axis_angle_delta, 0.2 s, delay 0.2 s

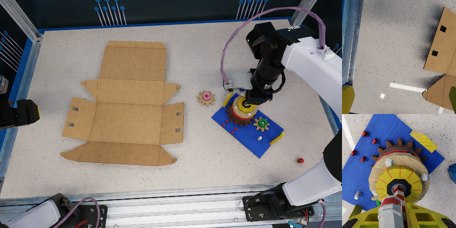R 309 -253 119, 0 -1 -100, 98 -18 1, 11. L 246 416 191, 34 6 -94, 18 -98 0, 93. Camera -1 6 696, 42 -1 -91, -5 -100 -1

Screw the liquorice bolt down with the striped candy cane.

right position: -0.1 0.2 -1.5; gripper: 0.0
left rotation: -0.46 0.37 -0.80 0.1; gripper: 9.3
